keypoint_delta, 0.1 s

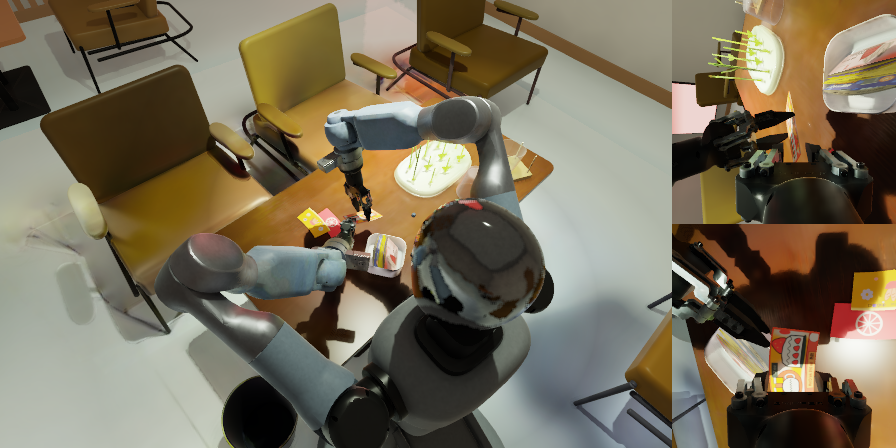R 94 984 789, 24 95 -21, -50 30 81, 57. L 63 962 735, 26 49 83, -8 87 -49, 29. Camera 1098, 1 79 61, 100 -1 0

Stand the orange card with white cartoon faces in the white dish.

R500500500496502505503498494 L501518500502489512500477509
